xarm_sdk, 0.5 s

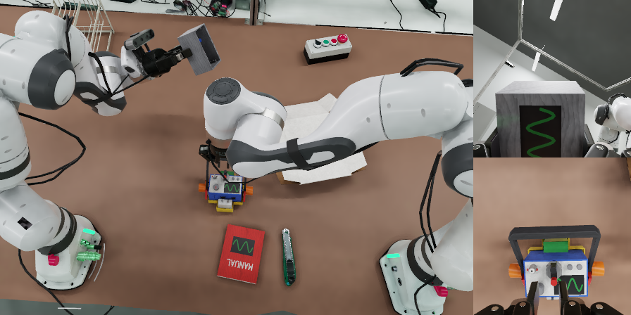R 213 63 194, 0 2 -100, -1 -100 -2, 24. L 484 164 369, 2 -87 50, -87 23 44, 73. Camera -200 1 1110, 43 3 -90, 8 -100 1
right.set_servo_cartesian([212.8, 62.9, 193.9, -178.6, 0.0, -0.4])
right.set_gripper_position(228)
left.set_servo_cartesian([484.2, 164.2, 369.0, 41.2, -48.7, 41.8])
left.set_gripper_position(703)

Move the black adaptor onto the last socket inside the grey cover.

right.set_servo_cartesian([207.0, 61.9, 180.4, -179.6, 0.1, 0.3])
right.set_gripper_position(229)
left.set_servo_cartesian([484.2, 164.1, 368.9, 41.2, -48.7, 41.8])
left.set_gripper_position(319)
